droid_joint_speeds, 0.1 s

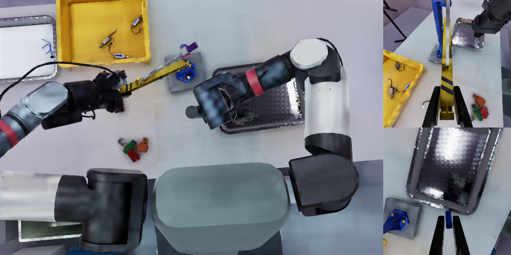R joints -94 -34 94 -114 -63 88 91, 245 -79 124, 13 -26 -96, -94 -33 -4, 12. L joints -27 103 -42 -117 -32 -25 0, 305 239 216, 25 -66 -71, -93 -36 0, 20. Camera 64 52 1138, 11 -1 -99, -8 -100 0

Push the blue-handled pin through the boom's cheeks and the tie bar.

[-0.34, 0.15, 0.02, -0.50, 0.60, -0.22, -0.51, 1.00, 0.00, 0.00, 0.00, 0.00, 0.00, 0.00, 0.00, 1.00]
